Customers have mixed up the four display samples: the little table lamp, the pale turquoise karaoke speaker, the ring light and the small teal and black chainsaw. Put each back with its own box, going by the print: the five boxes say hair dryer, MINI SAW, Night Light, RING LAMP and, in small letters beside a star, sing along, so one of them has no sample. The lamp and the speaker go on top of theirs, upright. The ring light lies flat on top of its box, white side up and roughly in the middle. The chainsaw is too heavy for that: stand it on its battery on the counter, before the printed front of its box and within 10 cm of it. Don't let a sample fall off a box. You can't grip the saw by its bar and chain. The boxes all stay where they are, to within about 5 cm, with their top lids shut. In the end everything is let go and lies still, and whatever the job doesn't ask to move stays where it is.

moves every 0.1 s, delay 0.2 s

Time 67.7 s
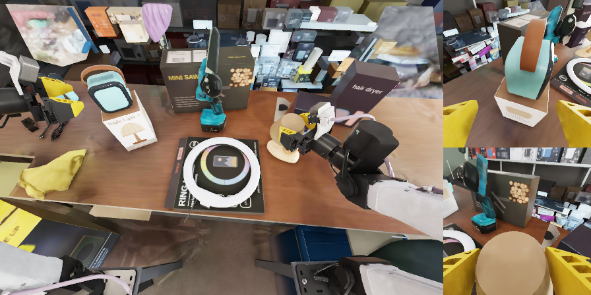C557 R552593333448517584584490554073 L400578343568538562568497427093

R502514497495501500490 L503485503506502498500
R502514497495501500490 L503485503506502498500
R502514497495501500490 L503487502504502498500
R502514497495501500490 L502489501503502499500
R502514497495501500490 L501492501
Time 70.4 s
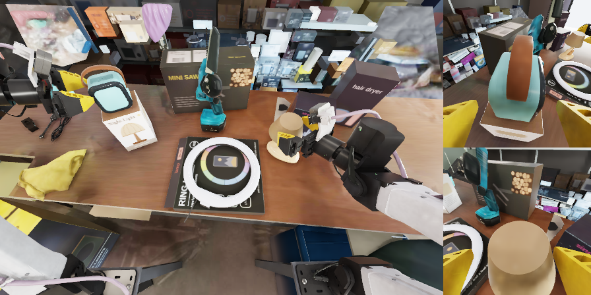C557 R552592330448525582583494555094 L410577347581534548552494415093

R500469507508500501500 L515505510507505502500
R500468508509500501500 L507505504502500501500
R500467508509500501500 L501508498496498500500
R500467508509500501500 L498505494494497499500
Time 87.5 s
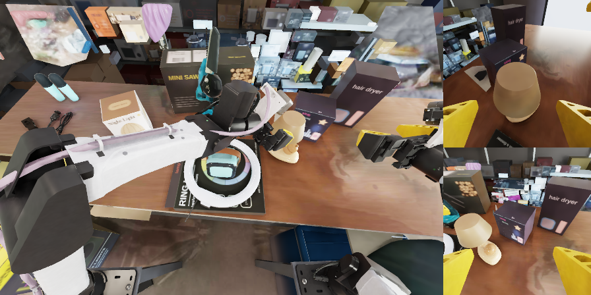C557 R594575311485535593599500516094 L546589331586534538540500409093

L528509515500496499500
L525507515500496499500
L520503513500496499500
L517501511501497498500
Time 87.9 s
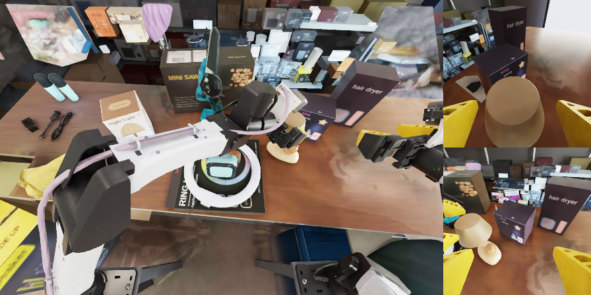C557 R594575311485535593599500516094 L555593335585534539542500409093

L508502508501499499500
L499504506500500500500
L497502505
L498500503
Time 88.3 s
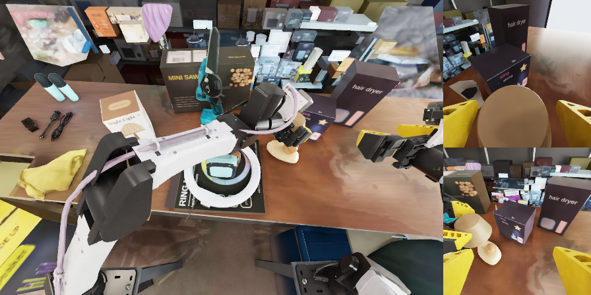C557 R594575311485535593599500516094 L559595337585534540543500410093

L499500502
L499501502
L499500502
L499500503
L499500503
L499500502
L499500503
L499500502
L499500502
L499500503
L499500503
L499500502
L499500503
L499500503
L499500503
L499500503
L499500503
L499500502
L499500503
L499500503
L499500503
L499500503
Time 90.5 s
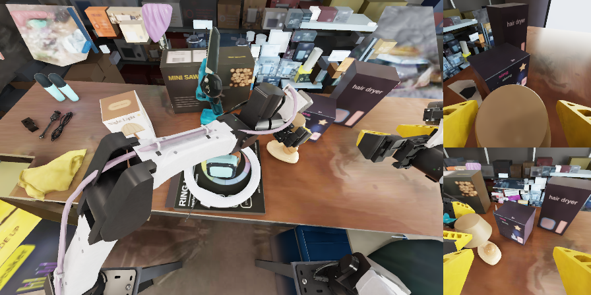C557 R594575311485535593599500516094 L559595337585534540542500409093

L499499502
L499499502
L499499502500500500460
L499499502500500500460
L499500502500500500460
L500499502501500500460
L500499502501500500460
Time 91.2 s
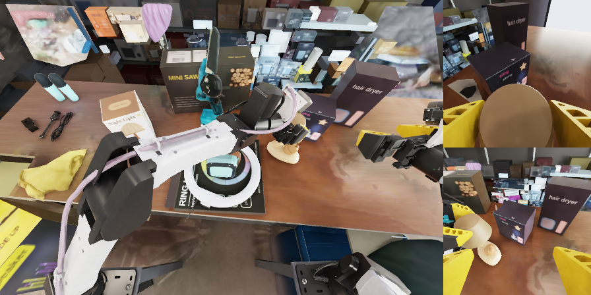C557 R594575311485535593599500516094 L559595337585534539542500409074

L500499502501500500460
L499471501503500497490
L499444501505500495490
L499434500505500494490
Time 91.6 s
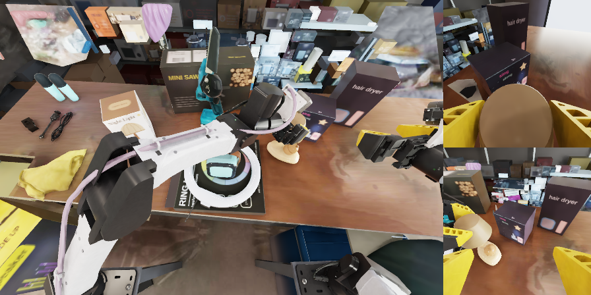C557 R594575311485535593599500516094 L559595337585535539542499409074

L499427500507500493490
L498440499506500493490
L497452499506500494490
L496461498505500494490
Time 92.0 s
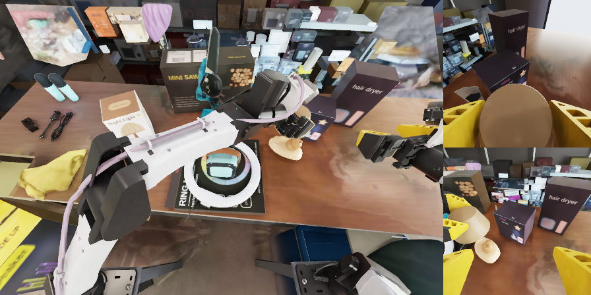C557 R594575311485535593599500516094 L559586337585534539542499409074

L496463498505500495490
L496463498505500494490
L496462498505500494490
L496463498505500494490
L496463498505500494490
L496463498505500494490
L496463498505500494490
L496463498505500495490
L496465498505500495490
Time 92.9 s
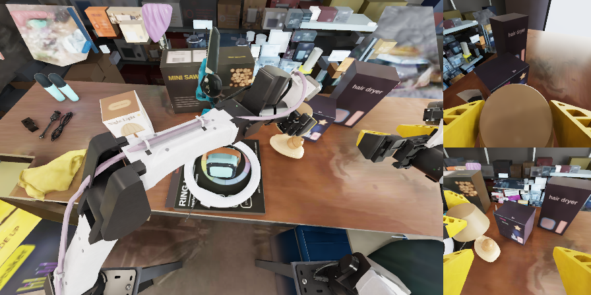C557 R594575311485535593599500516094 L559586337585534539542499409074

L497468498504500495490
L497472498504500496490
L498475498503500496490
L498475498503500497490
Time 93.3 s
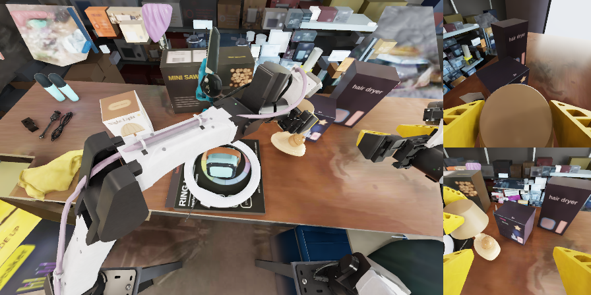C557 R594575311485535593599500516094 L559583337586532540542500409074

L498475498503500497490
L498475498504500496490
L498475498503500497490
L498476498503500497490
L497476498503500497490
L497476498503500497490
L498476498503500497490
L498476498503500497490
L498476498503500497490
L485470497503500498490
L472465497502500499490
L458454493
L450453490502499500490
L448457487
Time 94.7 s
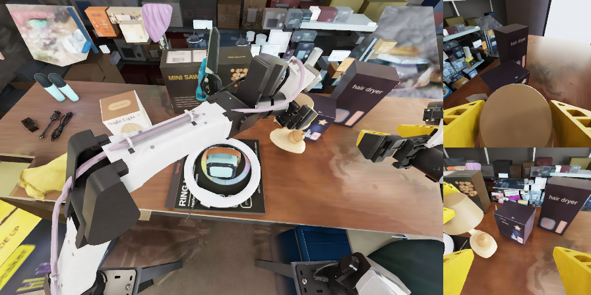C557 R594575311485535593599500516094 L553574337586530541543500410074

L448462486500500502490
L447467487499500502490
L446470488500499502490
L445473489500499502490
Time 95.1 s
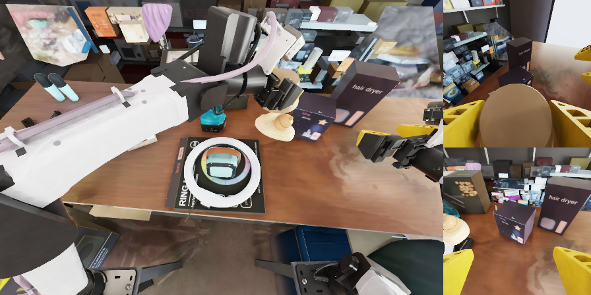C557 R594575311485535593599500516094 L534556335585529544545501411074

L444475489500499503490
R487511501499493501500 L443480491499499503490
R474521502498486502500 L442484493500498502490
R460529502498478502500 L440491496499498502490
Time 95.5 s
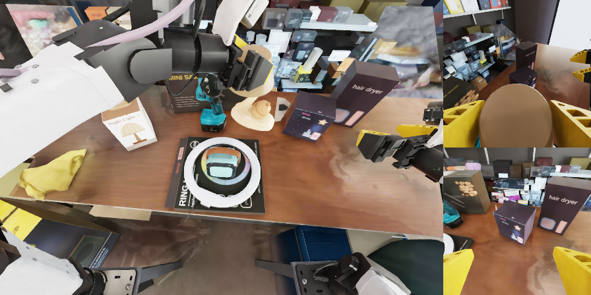C557 R594575311485535593599500516094 L514542333583529548549502413074

R449535500498472502500 L439496498498498503490
R444535498499469502500 L439502502498498503490
R442534495500467501500 L440505504499499503490
R442534493499467501500 L441507505499499503490
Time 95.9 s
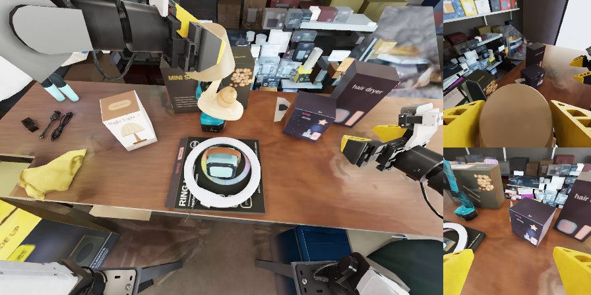C557 R582582313464535586592501539094 L490535334579529554556503417074

R442533492499467501500 L441506507500499502490
R444528493501467500500 L443508513499500502490
R446524494502468499500 L443511518499500502490
R448523493502468499500 L444508520500500501490
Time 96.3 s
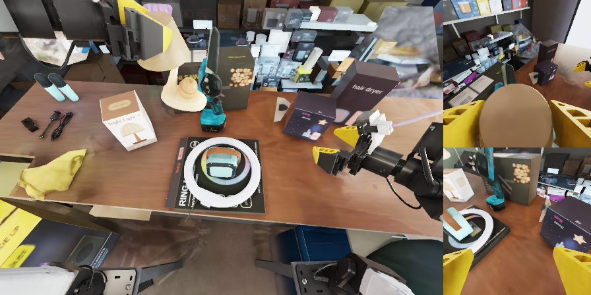C557 R565590313437536569574503567094 L467534338574530560562503422074

R449519493503469499500 L444508523500501501490
R450515493505469500500 L443513524498501501490
R449514492505469501500 L442514525499501501490
R445516490505468502500 L444517524500501501490
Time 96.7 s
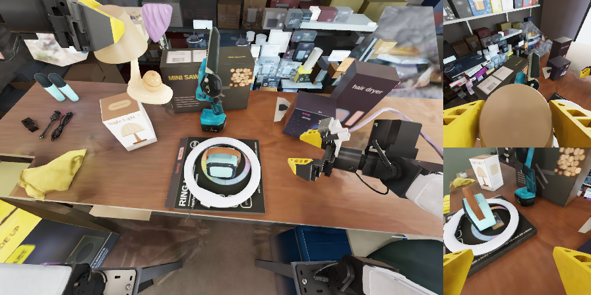C557 R549599312419538544550504587094 L444533344570531565567504426074

R442518489505468503500 L446519524501501500490
R442517489505473504500 L456530521
R443516490504479504500 L465542518499503499490
R462508492502487503500 L482543511500504499490
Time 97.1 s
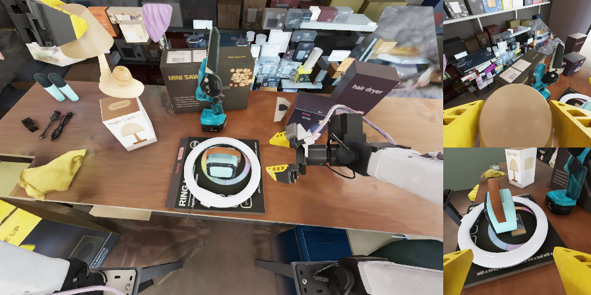C557 R531607310409537517519502598094 L424536351565531569571506430074

R481503493497494502500 L494545505499504499490
R494499497497498502500 L501542500497504498490
R496498498498499502500 L504530496498503498490
R496499498 L501529498496501499490
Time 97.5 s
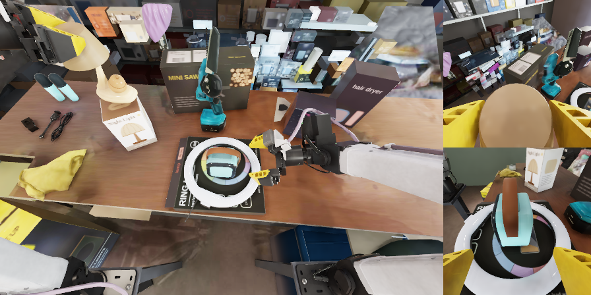C557 R522609309407536509509499600094 L418548355566531569571507430074

R497499497 L497537502491498499490
R497499497498498501500 L498527502493499499490
R497500497498498501500 L500517500496500499490
R497499497 L500517500496500499490
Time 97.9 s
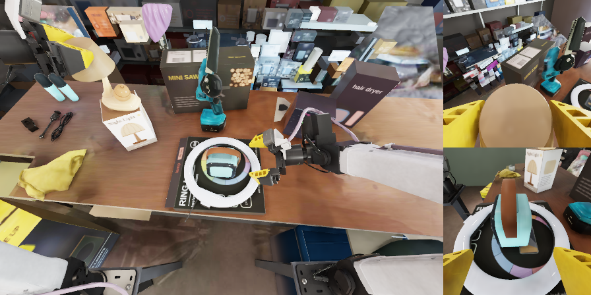C557 R522609309407536509509499600094 L418552355566532569571506429074

R497500497 L500517500496500499490
R497500497 L500517500496500499490
R497500497 L500517500496500499490
R497500497 L500517501495500499490
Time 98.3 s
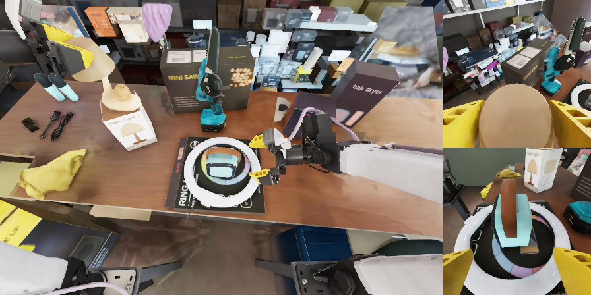C557 R522609309407536509509499600094 L418552355566531569571507429074

R497500497 L500517502495500499490
R497500497 L500516502495500499490
R497500497 L500516502495500499490
R497499498 L500516502495500499490
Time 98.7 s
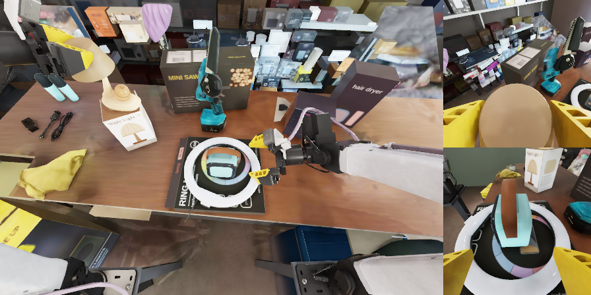C557 R522609309407535509509500600094 L418552354566531569571507429074

R498500499 L500516502495500499490
L500516502495500499490
L500516502495500500490
L499514503496500500490
L499514504497500500490
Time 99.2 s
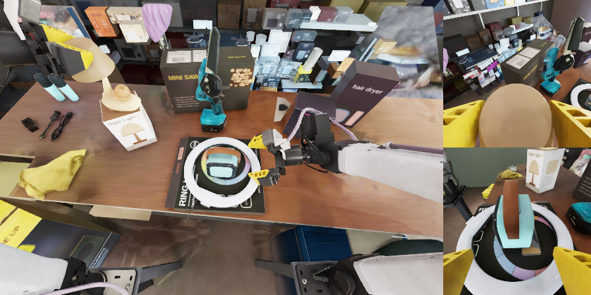C557 R521609308407535507508500600094 L418552354566531568570506429074

L498514505497499501490
L498515504497499501490
L498515504496499501490
R492506498499500500500 L499496503498500500521
R484514496497501499500 L500476502500500500521
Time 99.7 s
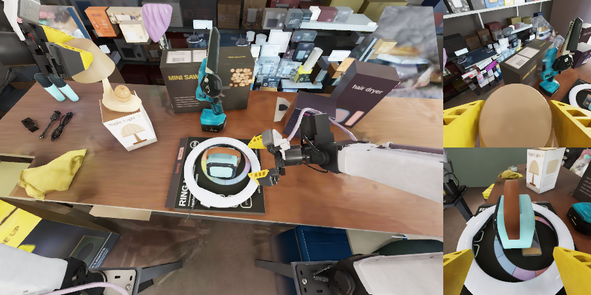C557 R521609308407535507508500600094 L418552354566531568570506429074

R478519493494501499500 L499465504502500501517
R477526492490503497500 L500456505505500502500
R479527493489504496500 L500466504506501501500
R482526495490505496500 L500480505505501501500
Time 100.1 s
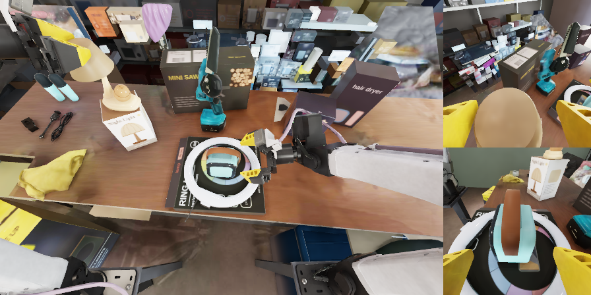C557 R514608309405531506504494600094 L418548353566534567571501429093

R487523496491506496500 L500492506
R490522497491506495500 L500494505
R497515500493505496500 L500493505
R502508503496504497500 L501491504503501500500
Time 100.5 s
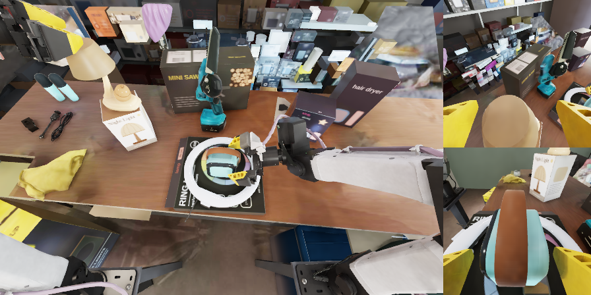C557 R505612309405531505504497600094 L418543353566533567570503429093

R504504504498504498500 L501491504503501500500
R504504504499504498500 L501491503503501500500
R504504504499504498500 L501491504503501500500
R504504504499504498500 L501491504503501500500
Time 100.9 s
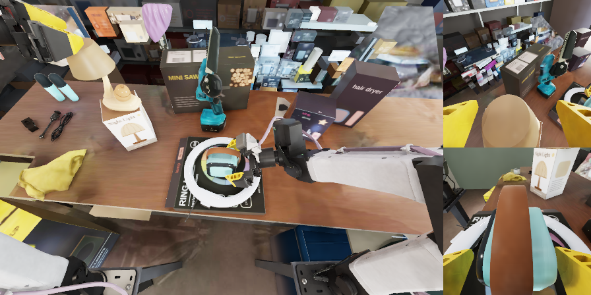C557 R505613308405532505505500600094 L418543353566533567570503429093

R504504504499504498500 L501491503503501500500
R504504504500503498500 L501491503503501500500
R504504504500503498500 L501491504503501500500
R504504504500503498500 L501491504503501500500
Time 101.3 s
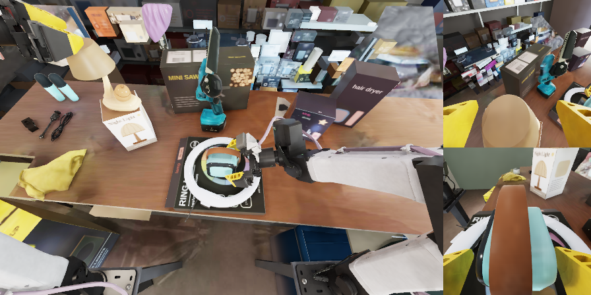C557 R505613309406532505505500600094 L418543353566533567570503429093

R504504504500503498500 L501491503503501500500
R504504504500503498500 L501491504503501500500
R504504504500503498500 L501491504503501500500
R503503503500503498500 L501491503503501500500
R502503501 L501491503503501500500
R502502500 L501491504503501500500
R501502499 L501491504503501500500
R501501499 L501491503503501500500
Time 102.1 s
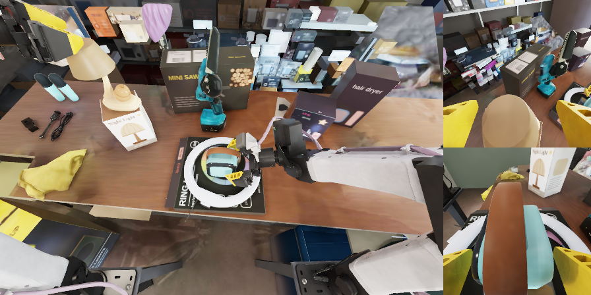C557 R505614309406534507507500600094 L418543353566533567570503429093

R502501499 L501491503503501500500
R502501499 L501491504503501500500
R501501499 L501491504503501500500
R501501498 L501491504503501500500
R501501498 L501491504503501500500
R502501499 L501491504503501500500
R502501499 L501494502
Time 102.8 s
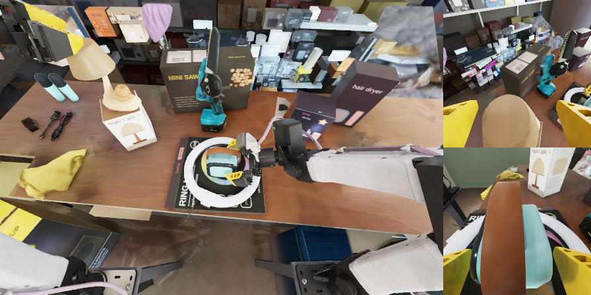C557 R505614309406534507507499600094 L418542354566533568570504429093

R501501499 L501496501
R501501498 L501497501
R501501498 L501497501
R502501499 L501498501
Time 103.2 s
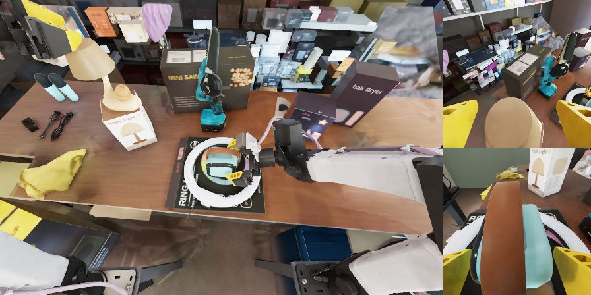C557 R505614309406534507507499600094 L418541354566532568570505429093

R502501499
R501501498
R501501498499500500460
R501501498499500500460
R501501498499500500460
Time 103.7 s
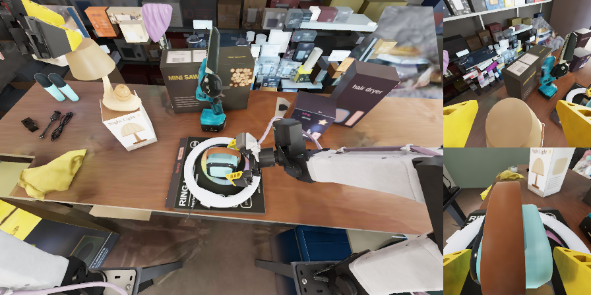C557 R505614309406534507507499600073 L418541354566532568570505429093

R501501498499500500460
R501501498499500500460
R501501498499500500460
R499472499502499502490
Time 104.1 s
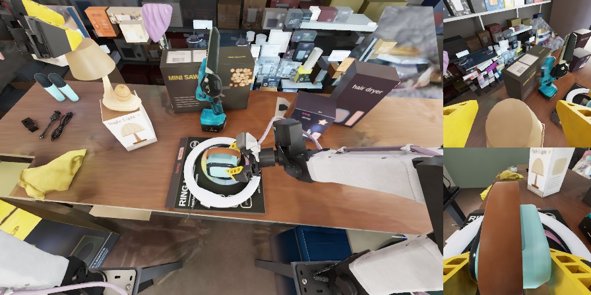C557 R505614310406534507508499600064 L418541354567531568570505429093

R497443500506497505490
R497430499507497506490
R495421502511497508490
R495434503512497508490
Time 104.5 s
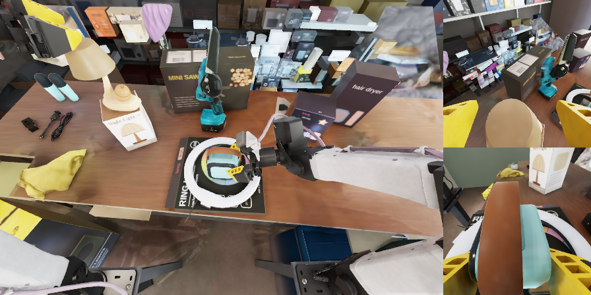C557 R506609309407537506508504600064 L418541354567531568570505429093

R496453501510497507490
R497469499507497506490
R498473498505497505490
R498473498506497505490
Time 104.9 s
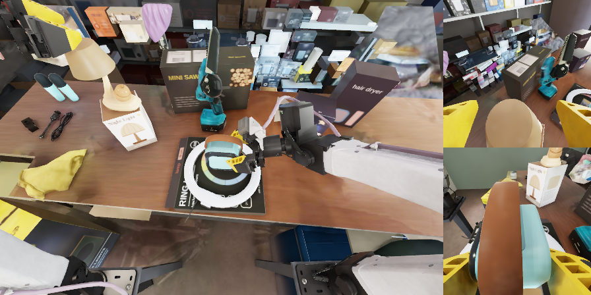C557 R505599310406534508508499600064 L418541354567531568570505429093

R497473498506497506490
R497472499507497506490
R497472499507497506490
R497472498506496506490
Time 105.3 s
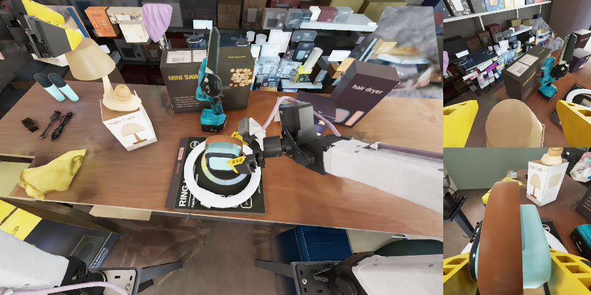C557 R505600310406535508508500600064 L418541354567531568570505429093

R497472498506496506490
R497472498506496506490
R497472498507496506490
R497472498507496506490
R496472498507496506490
R496472498507496506490
R497472498507496506490
R497472499507496506490
R497472498507496506490
R496472498507496506490
R496472498507496506490
R497472498507496506490
R497472499507497506490
R497472499507496506490
R497472498506496506490
R497472498507496506490
R508463506508499507490 L492491491501500500500
R520453514509501507490 L484481483503499500500
R536444525509505507490 L478473472504499500500
R544436532512506508490 L475469465506499501500
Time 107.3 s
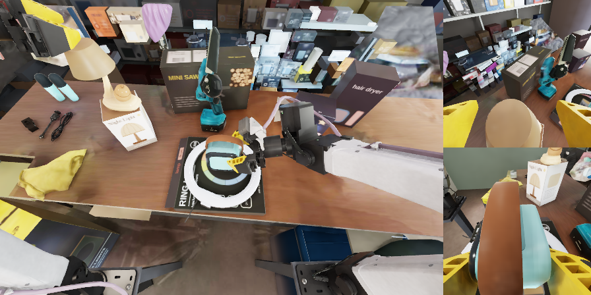C557 R508600311407536509511504599064 L417539353566531568571504429093

R548438535513507508490 L476476468504494502500
R549444535512507507490 L478484474502490502500
R550448534510507506490 L484488476499485501500
R550451534509507505490 L486491479498480501500
